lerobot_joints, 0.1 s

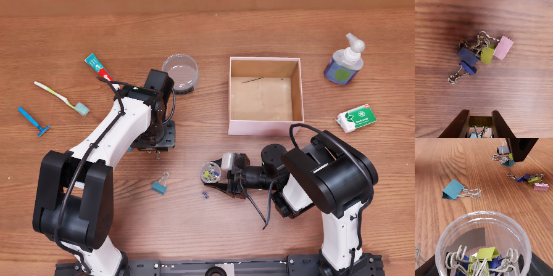R joints 29 121 20 74 -48 -20, 235 21 31, 17 94 -30, 98 -18 -1, 50. L joints -17 106 71 -57 0 -16, 305 157 60, -3 1 -100, -1 -100 -1, 18. Camera 25 32 908, 33 0 -94, -3 -100 -1
{"right_j1.pos": 29.2, "right_j2.pos": 121.0, "right_j3.pos": 20.3, "right_j4.pos": 74.2, "right_j5.pos": -48.2, "right_j6.pos": -19.7, "right_grip.pos": 55, "left_j1.pos": -16.8, "left_j2.pos": 106.2, "left_j3.pos": 70.8, "left_j4.pos": -56.8, "left_j5.pos": -0.1, "left_j6.pos": -16.2, "left_grip.pos": 19}

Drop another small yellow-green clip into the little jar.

{"right_j1.pos": 29.2, "right_j2.pos": 121.0, "right_j3.pos": 20.3, "right_j4.pos": 74.2, "right_j5.pos": -48.2, "right_j6.pos": -19.7, "right_grip.pos": 49, "left_j1.pos": -17.1, "left_j2.pos": 104.4, "left_j3.pos": 70.6, "left_j4.pos": -57.0, "left_j5.pos": 0.2, "left_j6.pos": -17.0, "left_grip.pos": 13}
